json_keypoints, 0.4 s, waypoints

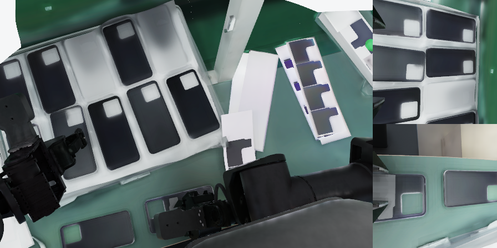R 156 58 43, 3 46 -89, 100 -7 0, 38. L 373 264 169, 49 5 -87, 9 -100 0, 88. Camera 183 42 865, 22 -6 -97, -27 -96 0
{"right": {"points": [151.9, 2.6, 149.5, 127.1, 60.3, 43.3, 184.8, 56.0, 43.3]}, "left": {"points": [314.0, 258.9, 272.9, 378.2, 210.5, 168.6, 367.9, 318.3, 168.5]}}

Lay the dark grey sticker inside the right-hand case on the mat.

{"right": {"points": [155.1, 3.0, 142.6, 131.1, 58.7, 35.7, 184.8, 56.7, 36.1]}, "left": {"points": [313.9, 259.0, 272.8, 378.1, 210.6, 168.6, 367.9, 318.3, 168.5]}}
